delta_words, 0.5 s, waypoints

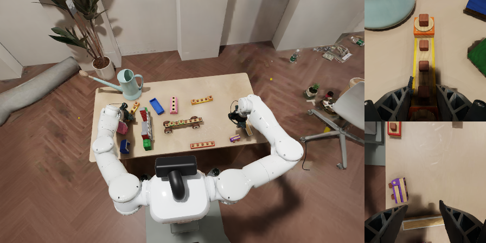R 319 1155 597, -5 100 8, -18 -8 98, 45. L -400 1292 728, 21 87 45, 90 0 -43, 31. Camera 1304, -2 89 46, 100 2 0

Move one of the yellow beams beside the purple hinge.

R right 18 up 2 near 3 tipright 1 open 1 L right 11 up 48 near 3 cw 1 close 31
